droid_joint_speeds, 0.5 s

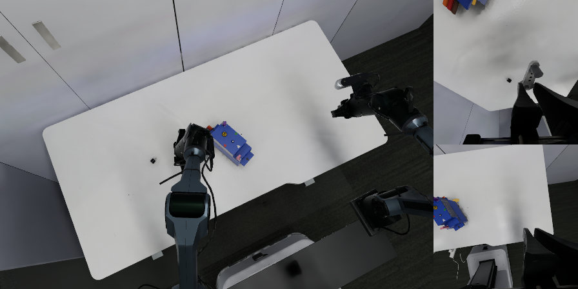R joints -8 80 -48 0 42 -1, 300 -343 277, 31 -5 -95, -11 -99 2, 16. L joints -28 134 -93 25 58 68, 410 176 121, 9 32 -94, -94 34 3, 23. Camera 132 192 1229, 23 -13 -96, -43 -90 2

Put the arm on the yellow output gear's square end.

[0.00, 0.00, 0.00, 0.00, 0.00, 0.00, 0.83, -0.24, 0.05, -0.28, -0.01, 0.09, 0.26, 0.92]
